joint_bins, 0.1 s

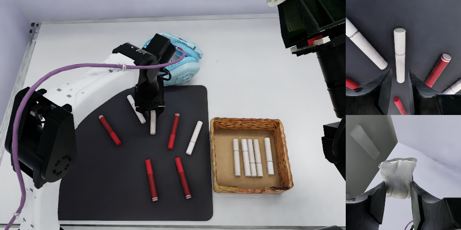R joints 12 62 49 46 -10 90, 326 -164 482, 77 36 53, 52 12 -84, 37. L joints -32 125 101 -57 -6 -32, 366 81 41, 19 1 -98, 3 -100 -1, 24. Camera 10 -17 737, 44 5 -89, 2 -100 -4

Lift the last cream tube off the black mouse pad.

128 128 128 128 128 128 0 128 128 125 131 128 128 64
